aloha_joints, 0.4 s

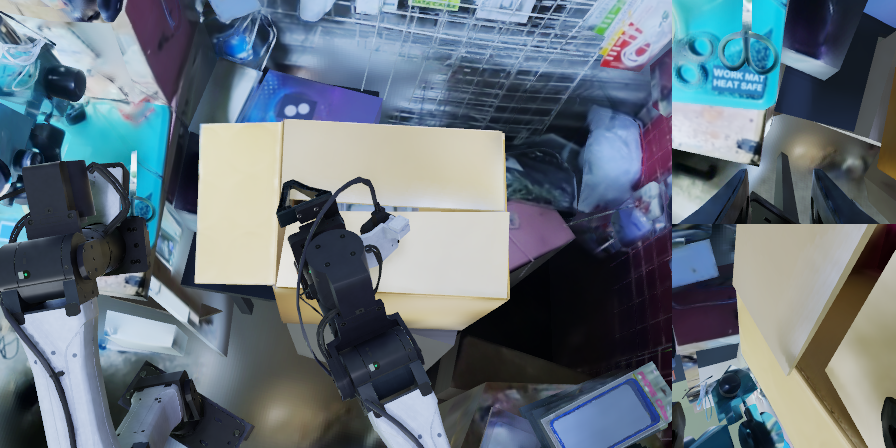R joints 54 91 91 -28 1 90, 290 158 328, 54 71 -46, -27 -37 -89, 98. L joints 40 63 87 -89 2 5, 161 355 285, 35 24 -90, 57 -82 1, 31. Camera 69 -15 1054, 30 17 -94, 49 -87 0
[0.698, 1.107, 1.526, -1.551, 0.042, 0.081, 0.32, 0.934, 1.588, 1.593, -0.480, 0.010, 1.570, 1.00]

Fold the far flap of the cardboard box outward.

[0.698, 1.107, 1.526, -1.549, 0.042, 0.081, 0.32, 0.928, 1.568, 1.584, -0.459, 0.026, 1.581, 1.00]
